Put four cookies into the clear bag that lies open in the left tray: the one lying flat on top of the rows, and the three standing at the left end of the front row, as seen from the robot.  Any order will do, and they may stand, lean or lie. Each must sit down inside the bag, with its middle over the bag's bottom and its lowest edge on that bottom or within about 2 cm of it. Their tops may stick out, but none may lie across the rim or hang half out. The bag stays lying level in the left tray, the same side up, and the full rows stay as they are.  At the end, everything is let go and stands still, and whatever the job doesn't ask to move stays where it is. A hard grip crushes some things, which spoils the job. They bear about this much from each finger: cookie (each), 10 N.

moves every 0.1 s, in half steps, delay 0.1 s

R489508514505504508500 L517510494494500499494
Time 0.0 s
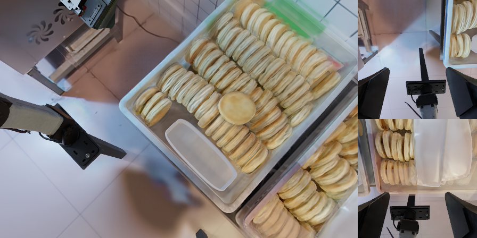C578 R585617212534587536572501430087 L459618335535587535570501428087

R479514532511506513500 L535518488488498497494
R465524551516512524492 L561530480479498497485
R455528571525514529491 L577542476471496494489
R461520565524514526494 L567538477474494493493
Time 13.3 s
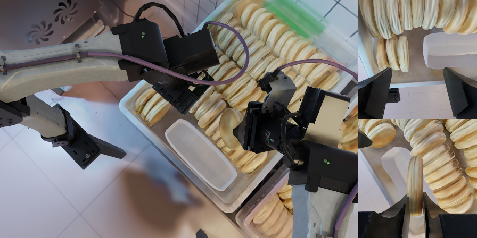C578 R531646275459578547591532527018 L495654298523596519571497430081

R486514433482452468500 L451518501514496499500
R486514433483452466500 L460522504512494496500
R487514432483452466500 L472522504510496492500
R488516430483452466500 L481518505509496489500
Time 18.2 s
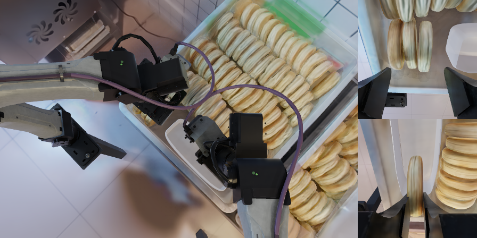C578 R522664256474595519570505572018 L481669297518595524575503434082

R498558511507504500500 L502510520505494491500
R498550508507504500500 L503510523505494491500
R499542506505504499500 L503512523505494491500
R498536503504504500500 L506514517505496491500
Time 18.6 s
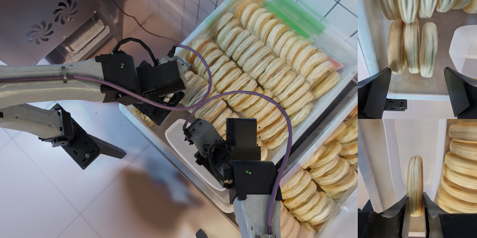C578 R522671256474595520570504571018 L480673298517595525576503435082

R498534503 L511518513505496491500
R499530502 L513518513505498491495
R499528502 L514518511505498491495
R499524502 L515520509504498493494
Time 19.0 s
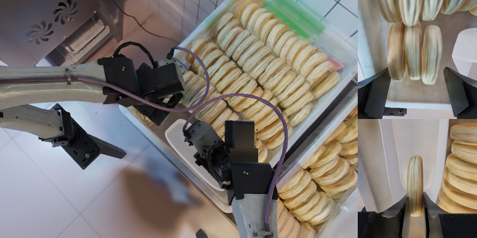C578 R522674256474594521570503571018 L480676298518595525576502435078

R498526499 L516524508504498493494
R498524499500504500516 L515518509503498495494
R499520497500504500516 L513512510504496498494
R498518499500502500512 L513506510504496498494
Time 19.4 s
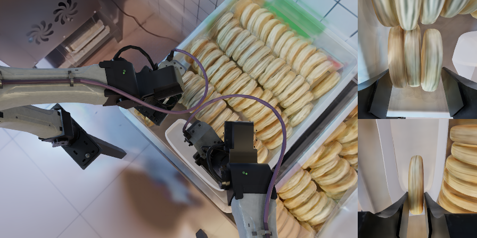C578 R522675257474594522570503571032 L481679298520595525576501435070

R498518496 L510506511504496498494
R499518495 L508504510504496498494
R499518495 L508504510504496498494
R499514495 L507504509503496499494
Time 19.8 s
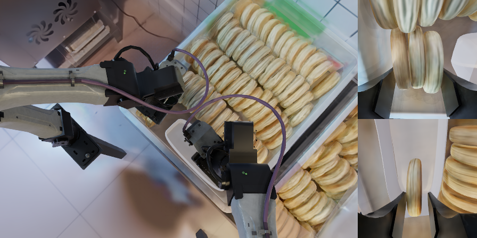C578 R522676256474594522570503571033 L482679298521594526576501436062

R498508499 L503504507503496499494
R500504500 L504502505501498498494
L502502504500498500494
L501502503500500500494
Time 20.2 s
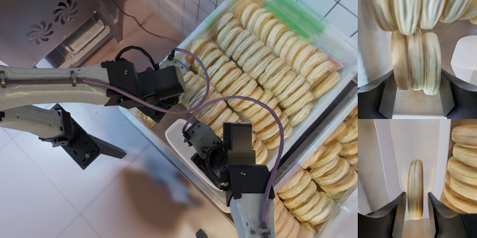C578 R521677256474594522570503571033 L482679299521594527577501436056

L502502501500500500494
L500502500500500500494
L500502500500500500494
L500502500500500500495
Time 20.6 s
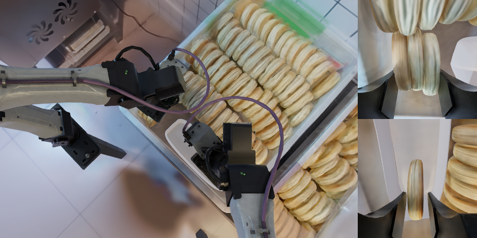C578 R522677256474594522571503571033 L482679299521594527577501436053

hold
R506482494 L498482496500500500507
R509464489 L494462494
R514442485 L492440493500504500500
R517422482 L494416494500506500500
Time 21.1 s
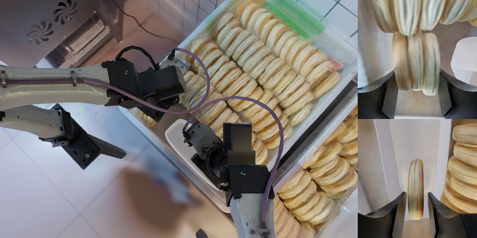C578 R522677255475595520571504571033 L482679299520594527577502437053

R526406480504502500500 L497390493499514497500
R530400474506504501500 L498374492500522496500
R541402459506510501500 L498380485499536497500
R549406450506514501500 L497392475498548499500
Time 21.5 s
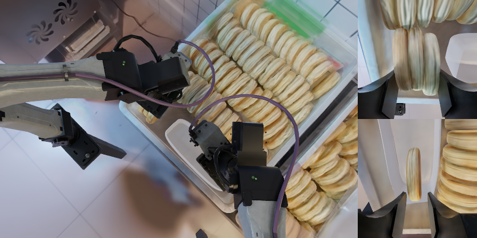C578 R526667254476594523574503567033 L485666300522594527575502433053

R557414441506522501500 L498414464497558501500
R560420438506528501500 L502430457496564500500
R560426438508532502500 L507444453496568500500
R560432435507534504500 L513452454494568499500
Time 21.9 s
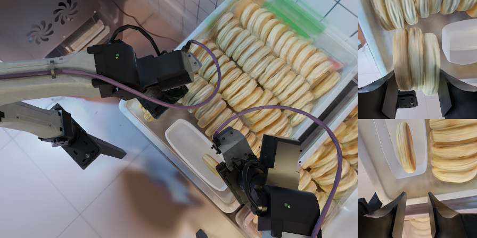C578 R536658247480594529583501556033 L486659296526594523557504418053

R559438433506536506500 L518458455495568497500
R556442431504536505500 L521462457495568497500
R553442431505536508500 L523462458495570497500
R549440434506534506500 L527460458495570497500
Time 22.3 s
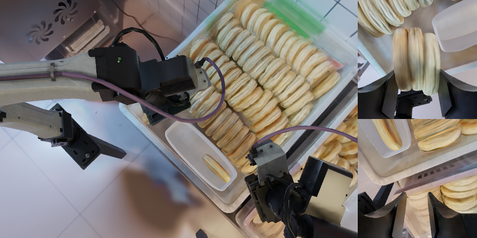C578 R548652238486593534593500537033 L489658291530594514532504405053

R544440438508532507500 L528460456493570496500
R537436445510530506500 L525462454493570496500
R527440455510524506500 L521462454493570496500
R517446464510518506500 L521462454493570496500
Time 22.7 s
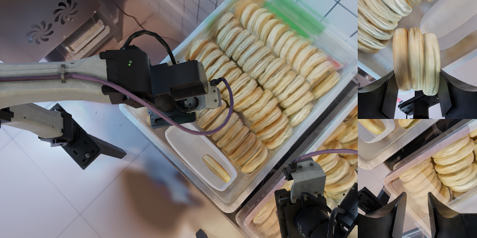C578 R559647230492593537598500519033 L494657287532595505504504400053

R500456477510508506500 L522460455493570496500
R489464484509502505500 L523460453493570496500
R483466490510498503500 L522460452493570496500
R484466492511498502500 L518460450490570497500
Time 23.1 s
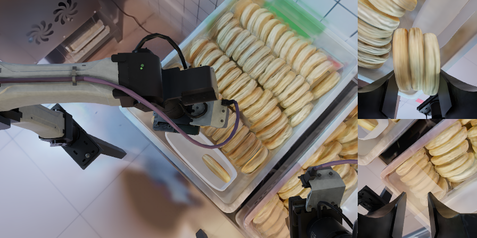C578 R561646228493593537599502514033 L498655282531595496476504403053

R485466493511498502500 L518462450490570497500
R485466493511498502500 L518462450490570497500
R489470496509498501500 L517466448490570497500
R492482498 L517468448490566497500
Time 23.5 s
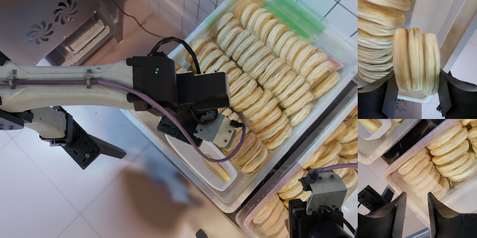C578 R559642227493591541599501515033 L502654278529595487450503413053

R497494498 L510468452490554497500
L504474458489540498500
L499476462489528498500
R503502502 L500480465489522498500
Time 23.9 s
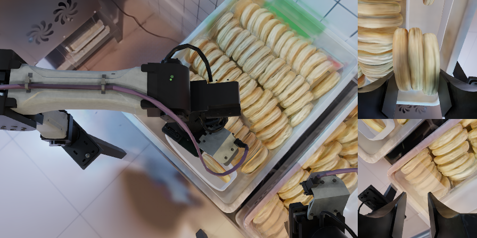C578 R558642227492591541599502515033 L505655275525595483436503423053

R503502502 L503480464490520497500
R503502502 L504480465489518496500
R503502502 L507480465490518494500
R503502502 L506478466489516496500
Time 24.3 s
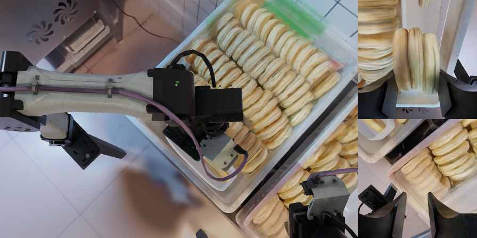C578 R558642227492591541599502515033 L505657273523596482433502425053

R503502502 L505476468490514494500
L505472473490514494500
L504470474488512493500
L505468475489512491500
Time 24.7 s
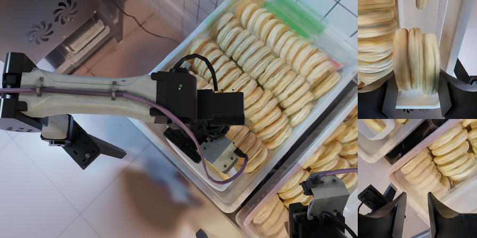C578 R558642227492591541599502515033 L505658272522596482432501426053

L504468474489512491500
L503470479491510492500
L499476483493508496500
L496484491495504497500
